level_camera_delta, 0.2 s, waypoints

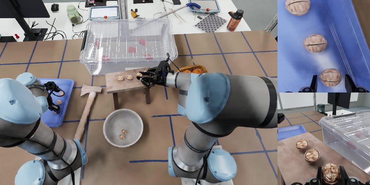R 3 725 550, -84 36 41, 44 0 90, 32. L -510 912 433, 0 100 0, 90 0 -43, 47. Camera 935, -1 85 52, 100 1 0

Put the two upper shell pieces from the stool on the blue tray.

R500500500500500500469 L500470500500501501498
